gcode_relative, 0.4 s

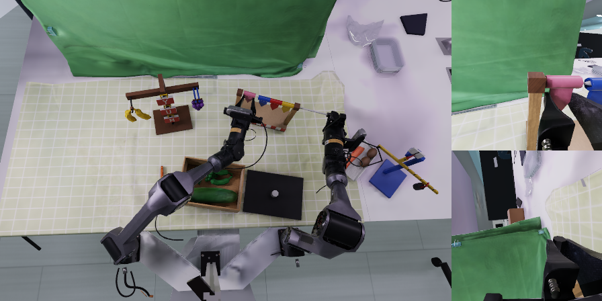R 416 -450 187, 90 -27 -34, -33 9 -94, 17. L 500 -150 157, 95 -31 -4, -31 -95 2, 29. Camera 22 1 1045, 30 -7 -95, -4 -100 6

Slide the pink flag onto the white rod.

T1 G91 G1 X-1.3 Y-1.8 Z0.1 A0.0 B0.1 C-0.3 S10.6
T2 G91 G1 X0.0 Y0.0 Z0.0 A0.0 B0.0 C0.0 S19.1
